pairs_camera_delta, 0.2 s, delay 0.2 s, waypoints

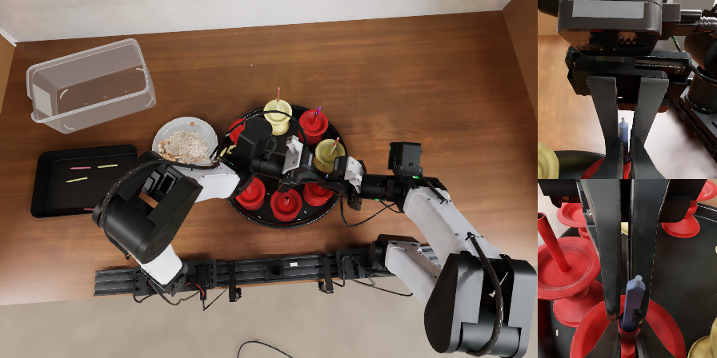R 133 9 733, -87 -8 49, 25 -92 30, 10. L 119 -5 700, 96 25 9, -20 91 -35, 3. Camera 812, -1 -29 -96

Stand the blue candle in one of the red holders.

R: position x=+0 y=+0 z=+0 rotation rx=+0.0 ry=+0.2 rz=+0.2 grip=-6 | L: position x=+0 y=+0 z=-2 rotation rx=+0.2 ry=+0.8 rz=-0.1 grip=+13
